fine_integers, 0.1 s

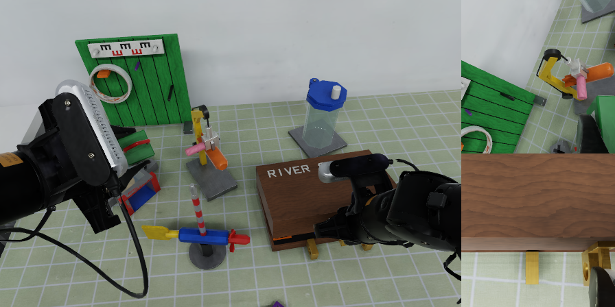R 285 -138 97, 42 6 -90, 14 -99 0, 16. L 288 167 294, 72 -47 -52, -69 -37 -62, 34. Camera 18 34 588, 66 3 -75, -1 -100 -5
28483,-13845,9682,-30326,-2132,-6798,1588,28796,16699,29448,-20220,16947,-14737,3367

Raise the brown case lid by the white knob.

30411,-13518,13905,-30066,-2092,-7405,0,28800,16694,29442,-20237,16959,-14735,0
